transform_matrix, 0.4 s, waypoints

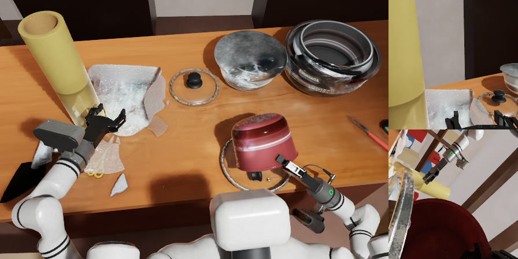R 279 -127 161, 36 77 53, -64 -21 74, 12. L 432 317 183, 93 -27 -25, -29 -96 -4, 62. Camera -60 102 816, 55 -2 -83, -4 -100 0
right matrix: -0.681 -0.639 0.359 0.279 0.604 -0.213 0.768 -0.127 -0.414 0.739 0.531 0.161; gripper: 0.012
left matrix: 0.225 -0.285 0.932 0.432 -0.112 -0.957 -0.266 0.317 0.968 -0.044 -0.247 0.183; gripper: 0.062

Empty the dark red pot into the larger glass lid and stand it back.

right matrix: -0.721 -0.575 0.386 0.281 0.584 -0.206 0.785 -0.122 -0.372 0.792 0.484 0.182; gripper: 0.000
